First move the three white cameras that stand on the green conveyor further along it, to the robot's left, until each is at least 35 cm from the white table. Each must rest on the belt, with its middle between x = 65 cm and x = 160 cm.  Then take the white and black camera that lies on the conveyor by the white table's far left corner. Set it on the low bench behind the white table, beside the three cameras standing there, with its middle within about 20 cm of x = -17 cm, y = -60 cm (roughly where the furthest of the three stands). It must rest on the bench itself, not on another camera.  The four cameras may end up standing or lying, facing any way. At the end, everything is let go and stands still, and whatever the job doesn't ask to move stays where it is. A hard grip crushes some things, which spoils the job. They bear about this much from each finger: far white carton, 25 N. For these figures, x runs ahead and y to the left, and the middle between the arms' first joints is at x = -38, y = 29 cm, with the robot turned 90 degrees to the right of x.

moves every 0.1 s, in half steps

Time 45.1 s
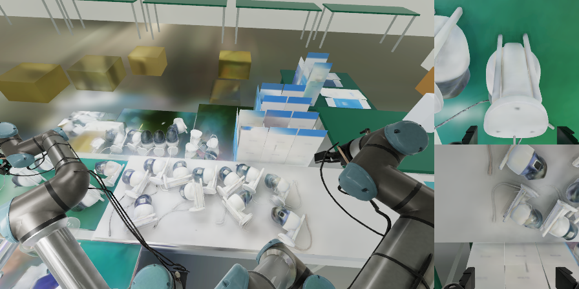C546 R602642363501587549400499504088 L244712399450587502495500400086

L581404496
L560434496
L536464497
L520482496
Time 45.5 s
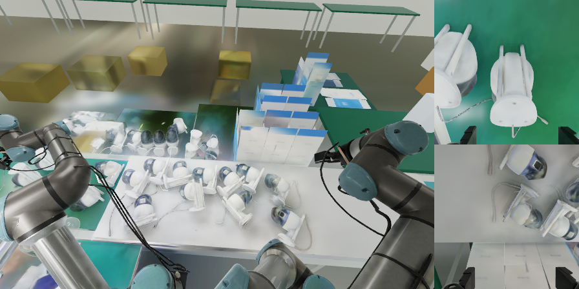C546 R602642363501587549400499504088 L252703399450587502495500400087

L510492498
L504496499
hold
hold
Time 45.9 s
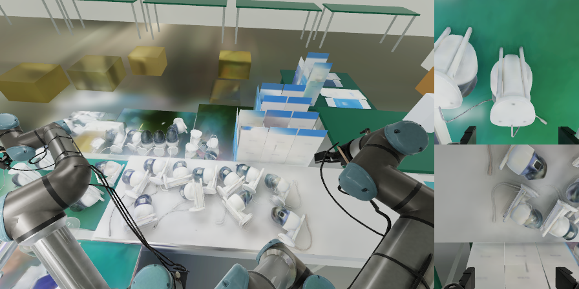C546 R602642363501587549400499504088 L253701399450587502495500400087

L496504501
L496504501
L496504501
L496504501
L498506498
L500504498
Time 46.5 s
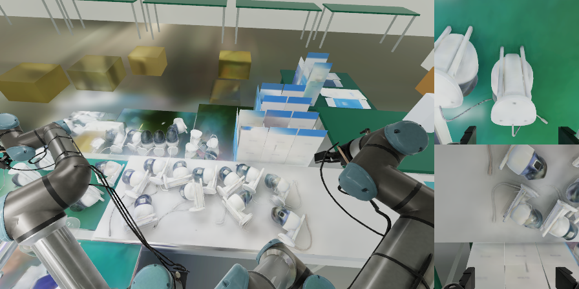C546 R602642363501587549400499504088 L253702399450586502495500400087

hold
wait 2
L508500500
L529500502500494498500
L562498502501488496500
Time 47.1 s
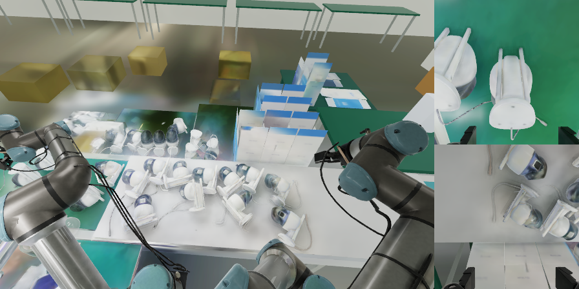C546 R602642363501587549400499504088 L254703399450587502496500400087

L602494502503478493500
L642496496502470491500
L678500484502462491500
L708502470500456492500
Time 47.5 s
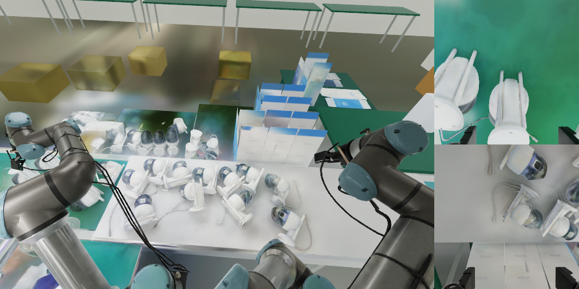C546 R602642363501587549400499504088 L269703398454588497507500400087

L731506451499452494500
L745510430499448496500
L749514409498448500500
L690510423498460502500
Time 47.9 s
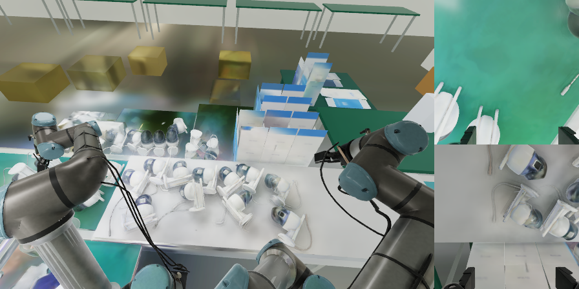C546 R602642363501587549400499504088 L294704393457590489525500403087

L682514410497462505500
L670516402497462507500
L668520392498464509500
L657522389498466509500
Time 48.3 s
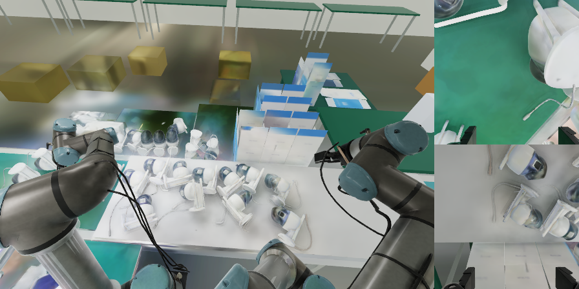C546 R602642363501587549400499504088 L316707382458589480541499409087

L633520400498470509500
L598514421497478507500
L563508446499486504500
L537504470499492504500
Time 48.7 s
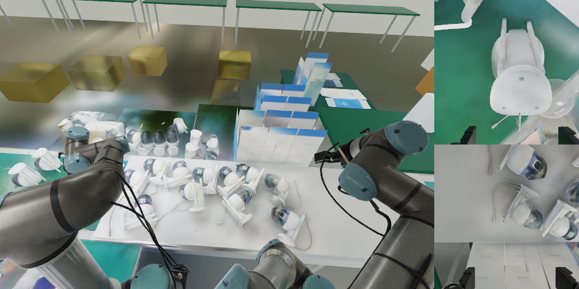C546 R602642363501587549400499504088 L331709370458587474552500414087

L519500484
L509498494
L505496497
L502496500
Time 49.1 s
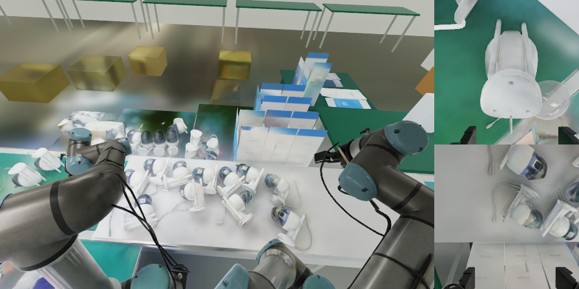C546 R602642363501587549400499504088 L333710368457587473553500415087

L502496500
hold
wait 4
L502512508
L505522513
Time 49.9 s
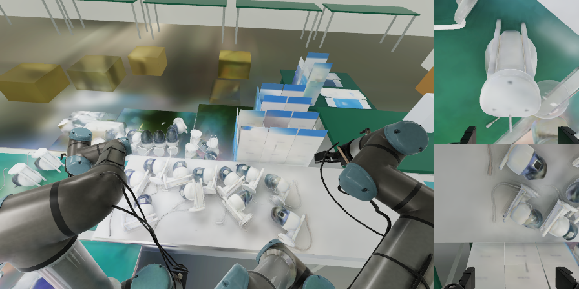C546 R602642363501587549400499504088 L333709368457586474553500415087

L505526515
L505536513
L504542509
L503548505
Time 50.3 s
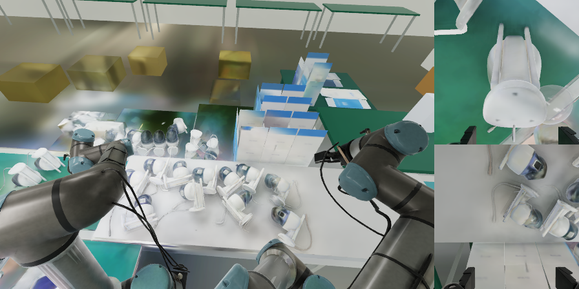C546 R602642363501587549400499504088 L334713370457586474553500415087

L500550502
L500544502
L500536500
L500526500
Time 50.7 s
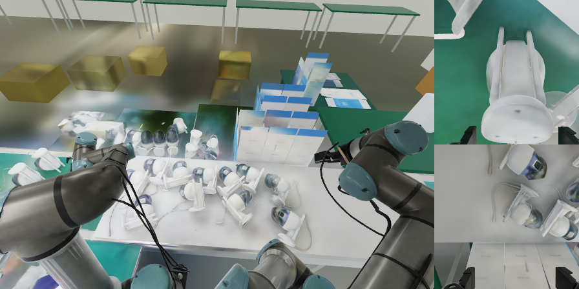C546 R602642363501587549400499504088 L334717370457586474553500415087

L502518500
L502512500
L502508500500500498460
L500506500500500498460
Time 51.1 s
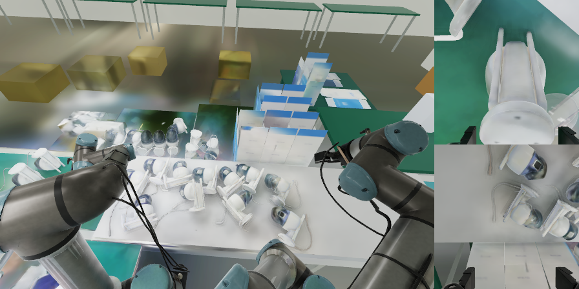C546 R602642363501587549400499504088 L334719370457586474553500415087

L500504500500500498460
hold
L498502500500500500460
L500502500500500500460
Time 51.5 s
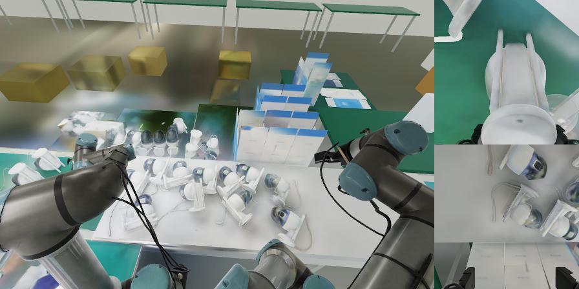C546 R602642363501587549400499504088 L334719370458587474552500415072

L500502500500500500460
L500502500500500500460
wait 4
L485460499
L471422500
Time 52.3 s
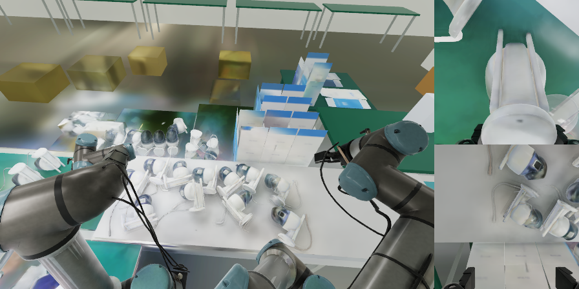C546 R602642363501587549400499504088 L334719370458587473552499415072

L471422500
L476432501
L485456499
L492474500
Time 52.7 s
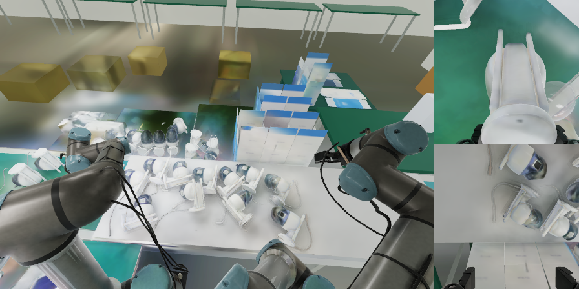C546 R602642363501587549400499504088 L331711370458587473552499415072

L496486499
L498496500
hold
L502506502
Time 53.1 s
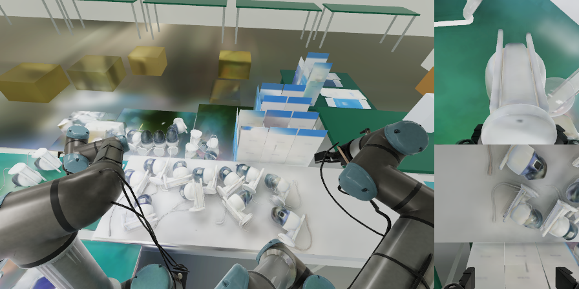C546 R602642363501587549400499504088 L330708370458587474552500415072

L502508502
L502508502
L504508499
L502506500
L502504500
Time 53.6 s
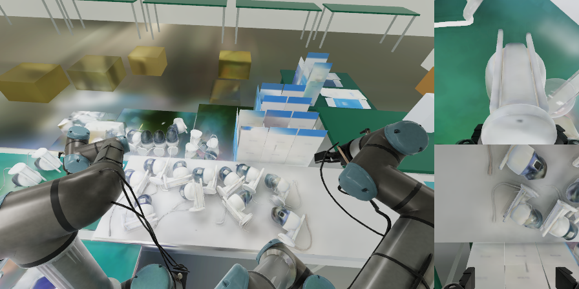C546 R602642363501587549400499504088 L330709370458587474553500415072

hold
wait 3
L493498504
L470496512
L436492527
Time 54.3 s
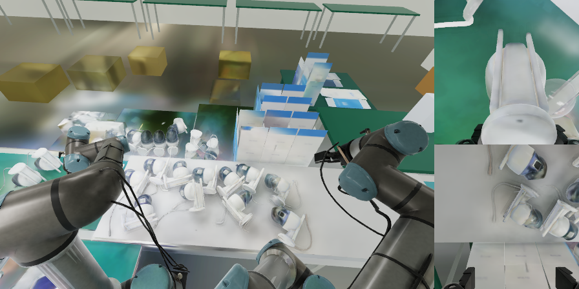C546 R602642363501587549400499504088 L329709371458587473552500415072

L395490538
L353492548502498500490
L314494548
L280500543
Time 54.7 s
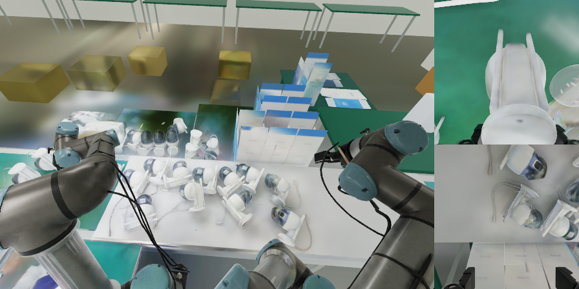C546 R602642363501587549400499504088 L314709376458587474553500415072

L255508529
L239516512
L296516503
L297522486
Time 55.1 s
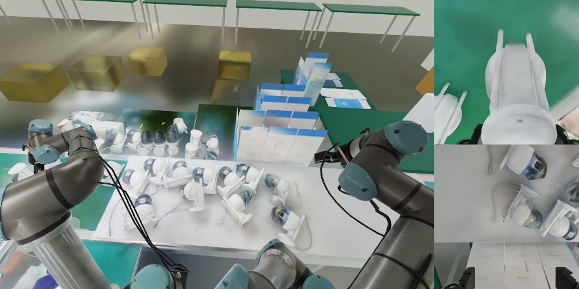C546 R602642363501587549400499504088 L286710379458587474553500415072

L302528471500498500490
L299532457
L310534447
L336532446498498502490
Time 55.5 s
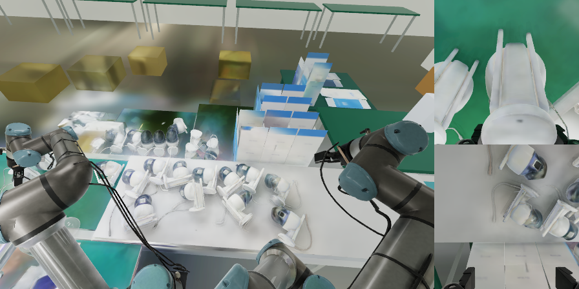C546 R602642363501587549400499504088 L262713375458587474554500416072

L376526454
L420516467
L453508479
L475504487
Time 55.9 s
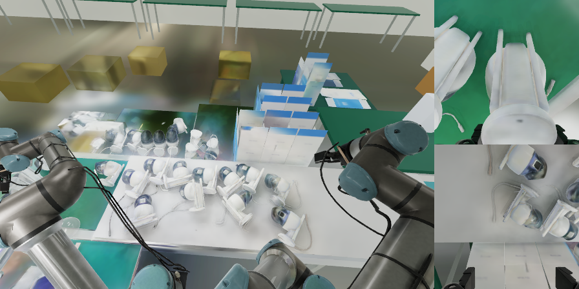C546 R602642363501587549400499504088 L251716371458587473554500416072

L486502493
L493500495
L495498497
hold
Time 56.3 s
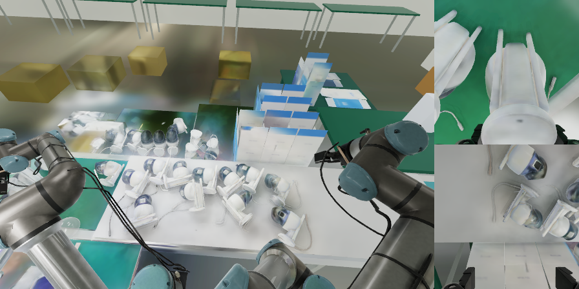C546 R602642363501587549400499504088 L250716370458586473554500416072

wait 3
L502512502
L505524503502498500490
L505524503
L505524503
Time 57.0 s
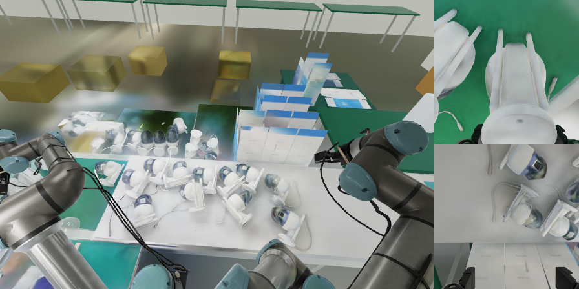C546 R602642363501587549400499504088 L250718370458586473555500416072

L503518504500500498514
L502512502500500498509
L502508502500500498509
L502504502500500500509
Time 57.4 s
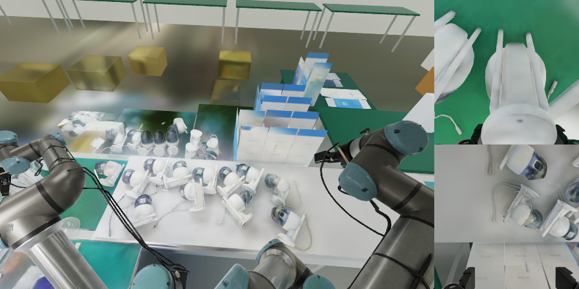C546 R602642363501587549400499504088 L250719370458587473555500416078

L500502502500500500508
hold
hold
hold
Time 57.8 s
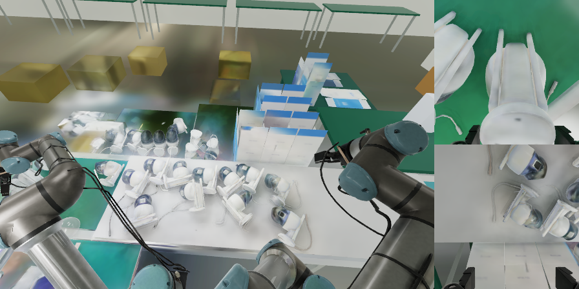C546 R602642363501587549400499504088 L250719371458587473555500416081

hold
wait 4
L516460509500500500507
L530420518500500500507
L556390536500500500478
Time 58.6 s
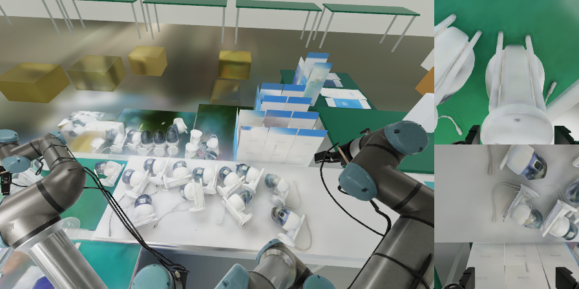C546 R602642363501587549400499504088 L251717371459587472555500416083

L577368550502500500478
L566392544502500500474
L549424531502500500471
L530454518500500500483
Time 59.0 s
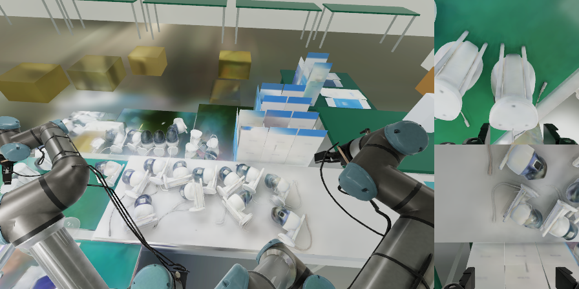C546 R602642363501587549400499504088 L259704376459587473555500416060

L516474509
L509484504
L504488501
L500492500
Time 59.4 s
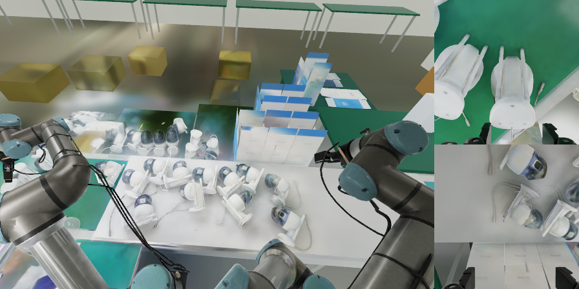C546 R602642363501587549400499504088 L260702377459587473555499416059

L500494500
hold
hold
hold
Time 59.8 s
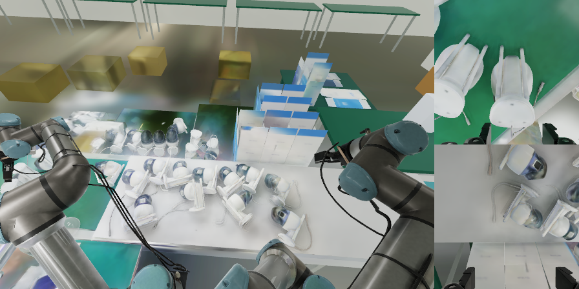C546 R602642363501587549400499504088 L261702377459587473555500416059

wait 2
L500504502500502500500
L507506505500506498500
L517510513499514494500
L531516520496524491500
L543518530495534487500
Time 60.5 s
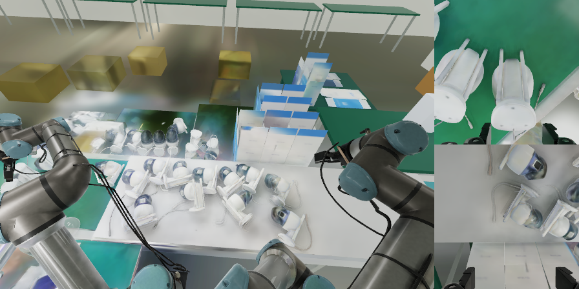C546 R602642363501587549400499504088 L262702379459587474550498414059

L557524537494544483500
L570528545492552479500
L584532550491562477500
L597534554491570475500
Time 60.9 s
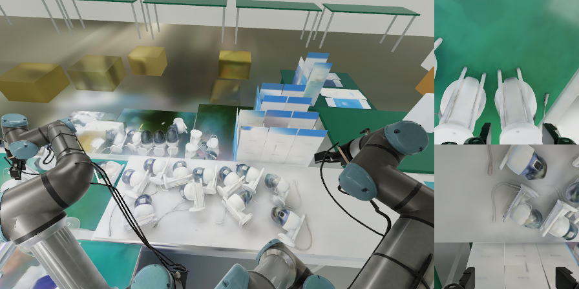C546 R602642363501587549400499504088 L270705384461590480531493405059

L608538558491578475500
L618540560491584473500
L628542560491590473500
L638542558491596475500
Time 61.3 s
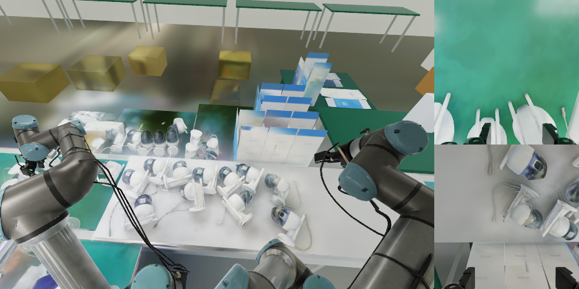C546 R602642363501587549400499504088 L283710391466593489497487401059

L646542556491602475500
L651542551493606477500
L657540548494608479500
L661540541496608480500
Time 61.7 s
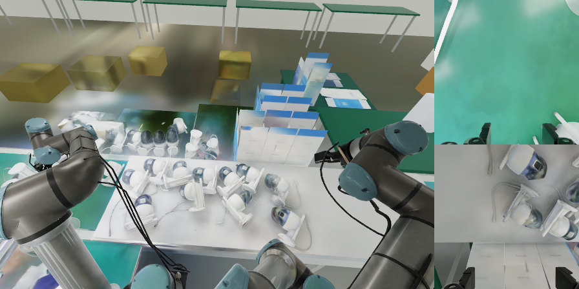C546 R602642363501587549400499504088 L298714396472596498459486410059

L662538536499608484500
L663536530499608486500
L662534522502606487500
L659532517502604489500
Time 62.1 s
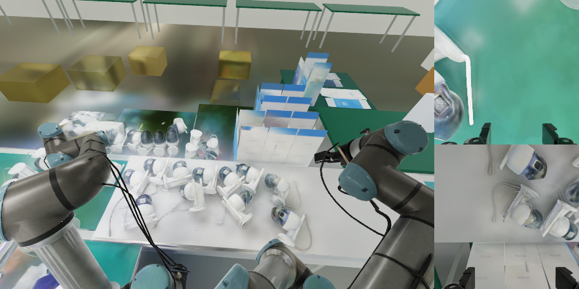C546 R602642363501587549400499504088 L319718401481598510420490441059

L653530512504600491500
L646528507507596493500
L639524502507590494500
L628522498507582496500
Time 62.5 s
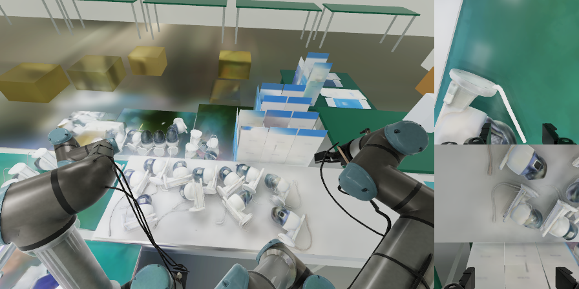C546 R602642363501587549400499504088 L337722402490598518403494477059

L615518495508574498500
L600516492508564498500
L586514493506554499500
L568512492506542499500
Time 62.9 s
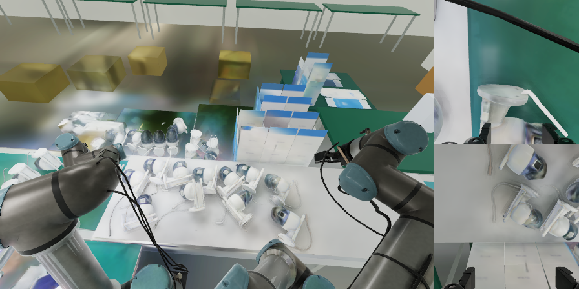C546 R602642363501587549400499504088 L349723402496597523400495505059

L550508494504530499500
L534506495502520500500
L520504496502512500500
L512504498500506500500
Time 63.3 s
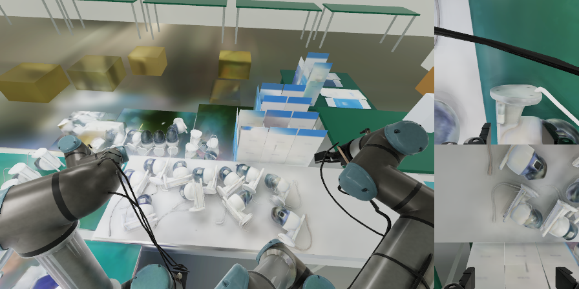C546 R602642363501587549400499504088 L353724401499597525401495514059

L506502499
L504502497
L504502497
L502502498
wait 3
L499512504
L495524507
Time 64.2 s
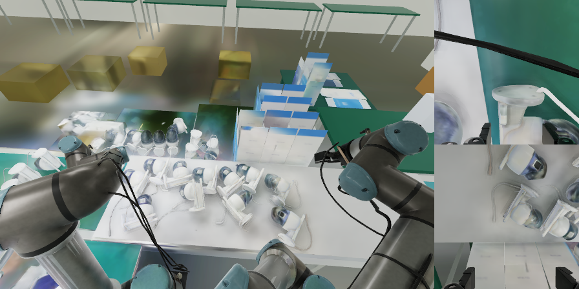C546 R602642363501587549400499504087 L354724401499597525401495515059

L492534512500498500500
L491540514
L493544514
L495546513
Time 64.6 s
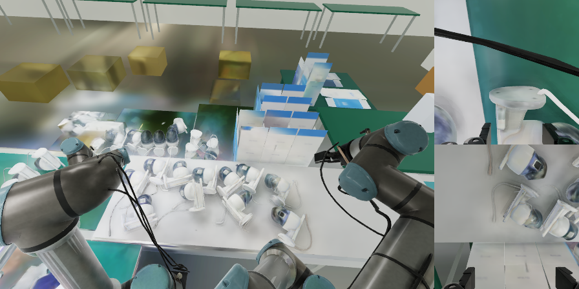C546 R602642363501587549400499504088 L353729402499597524401495515059

L496548511
L498544509
L500546508
L500546508
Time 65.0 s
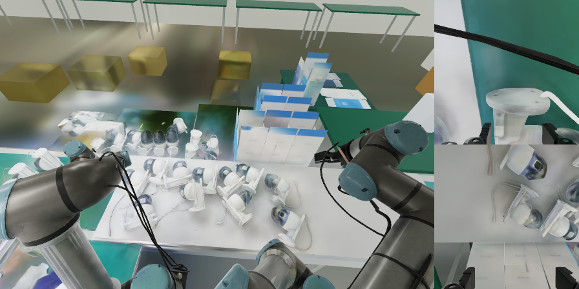C546 R602642363501587549400499504088 L353734404499597525401495515059

L502548508
L501544506
L502546508
L502546508
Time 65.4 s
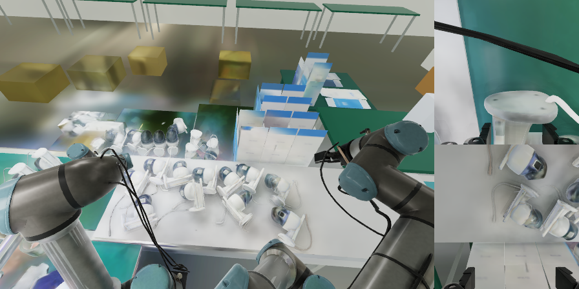C546 R602642363501587549400499504088 L353739404499597525401495515059

L500548510
L500540508
L499530506
L501522504
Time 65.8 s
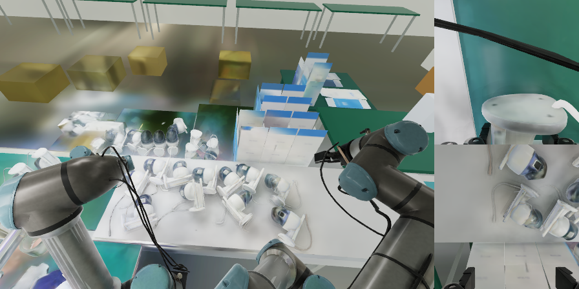C546 R602642363501587549400499504088 L353743405499597525401495515059

L500514502
L500510500
L500508500500498500461
L500506500500498500461
